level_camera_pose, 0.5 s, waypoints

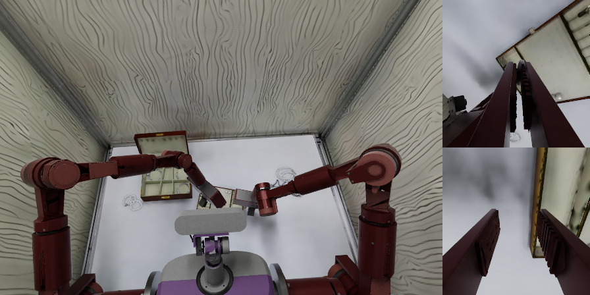R 119 1075 293, -5 100 5, -98 -6 18, 31. L -24 994 278, 34 91 -25, -62 41 67, 3. Camera 1142, -1 87 49, 100 1 0
R530769323495600505402494518031 L494749320534591475438541567003

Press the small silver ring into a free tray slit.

R530769323495600504402494518030 L487760323513596473484528595000
